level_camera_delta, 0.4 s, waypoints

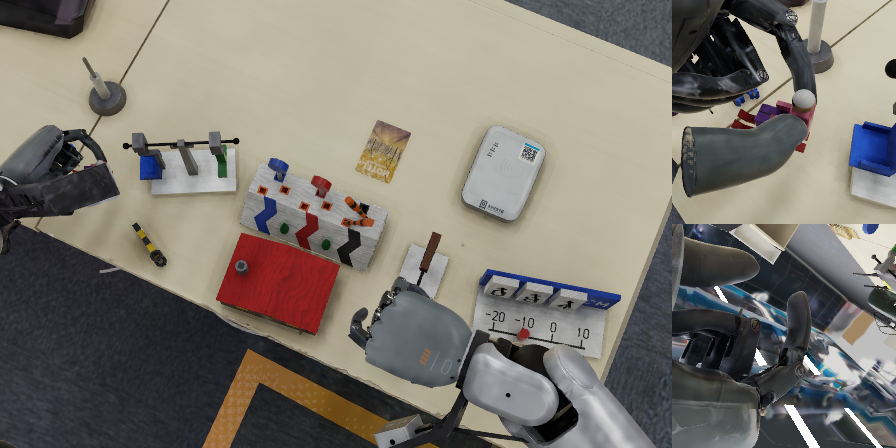R 53 986 181, -4 73 68, -100 -4 -2, 24, tips -46 149 34, -12 174 84, -19 121 31, -40 123 35, -59 115 34. L -312 1137 408, 63 77 0, 0 0 -100, 13, tips 45 -121 81, 40 -143 117, 16 -111 61, -1 -116 67, -23 -112 66. Camera 1228, 0 96 28, 100 0 0

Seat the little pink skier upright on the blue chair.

R500500500500500500502t501500500i500499500r500500500 L516518512500498500487t500500500i500499500
